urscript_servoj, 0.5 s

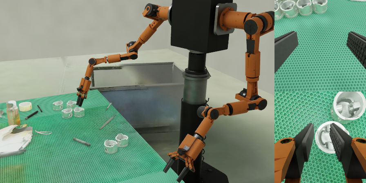R joints 107 -50 -75 -49 48 64 -44, 432 -710 103, 40 2 -92, 6 -100 1, 26. L joints -80 -88 105 -100 17 44 -21, 559 392 174, 75 0 -67, -1 -100 -1, 72. Torso joints 139. Base. Camera 1275 1102 913, -57 -75 -34, -80 61 0
servoj([1.8621, -0.8677, -1.3038, -0.8606, 0.8335, 1.1142, -0.7646]) # right
rq_move(164) # right
servoj([-1.4029, -1.5396, 1.8250, -1.7523, 0.2889, 0.7762, -0.3603]) # left
rq_move(2) # left
set_torso([0.139])
set_base([0.000, 0.000, 0.0000])

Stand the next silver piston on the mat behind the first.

servoj([1.9380, -0.8025, -1.2747, -0.6421, 0.8919, 1.0873, -0.9297]) # right
rq_move(159) # right
set_base([0.000, 0.000, -0.0002])
